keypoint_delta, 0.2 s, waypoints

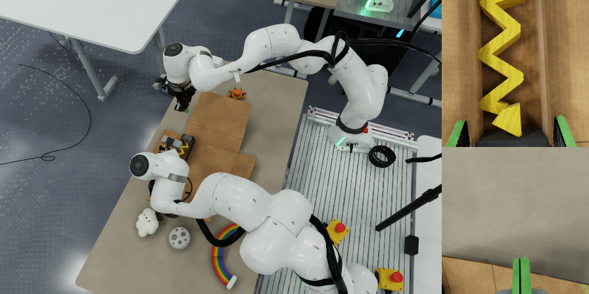R -156 1095 838, 0 100 0, 42 -1 91, 0. L -194 1144 573, 15 89 44, 94 0 -33, 69. Camera 1169, 0 86 51, 100 0 0

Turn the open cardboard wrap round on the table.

R500500500 L498463490497500501505501498
